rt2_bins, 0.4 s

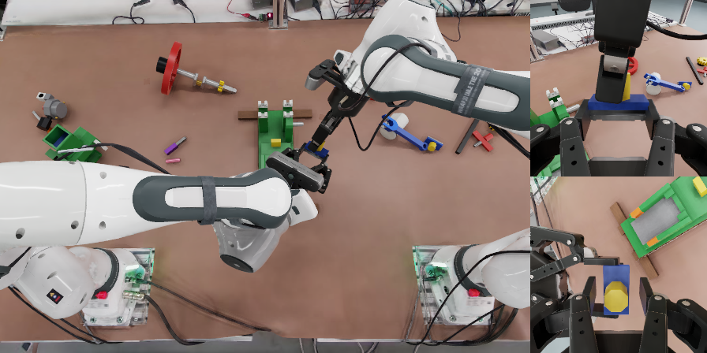R 288 -83 326, -35 38 -85, 72 -47 -51, 46. L 268 -77 306, 78 -50 -37, -53 -85 3, 56. Camera -47 30 1042, 33 2 -94, -1 -100 -3

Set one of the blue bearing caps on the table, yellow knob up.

0 128 128 127 127 129 128 238 128 128 128 128 128 128 209
